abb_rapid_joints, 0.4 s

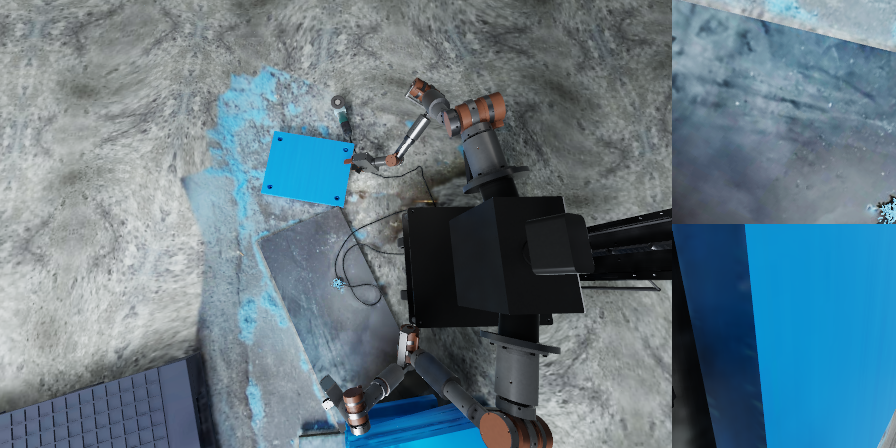R joints -108 45 50 -89 -53 46 30, 344 -575 50, 80 -17 -58, 57 -11 82, 72. L joints -115 -107 75 -120 23 121 -24, 467 440 360, 29 -1 -96, 58 -80 19, 72. Camera 444 62 1497, -1 -21 -98, -100 3 0
T_ROB_R: MoveAbsJ [-108.1,44.7,50.0,-89.1,-52.8,45.7,30.1], vmax, fine, tool0;
T_ROB_R: g_MoveTo 71.8;
T_ROB_L: MoveAbsJ [-114.7,-106.6,75.1,-119.7,22.5,120.7,-24.4], vmax, fine, tool0;
T_ROB_L: g_MoveTo 72.0;

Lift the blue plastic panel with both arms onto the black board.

T_ROB_R: MoveAbsJ [-107.7,45.1,50.2,-88.3,-53.5,45.1,30.9], vmax, fine, tool0;
T_ROB_R: g_MoveTo 72.0;
T_ROB_L: g_MoveTo 71.2;
